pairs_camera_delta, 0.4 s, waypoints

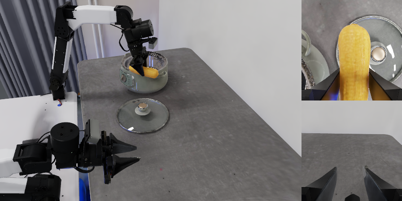R -44 144 616, 95 4 30, 22 59 -78, 35. L -31 -124 992, 28 83 49, -27 55 -79, 35. Camera 692, 0 -79 -61

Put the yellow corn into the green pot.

R: rotation rx=+0.0 ry=+0.0 rz=+0.1 grip=+1 | L: position x=+1 y=-99 z=+118 rotation rx=+1.6 ry=-22.5 rz=-13.6 grip=-35
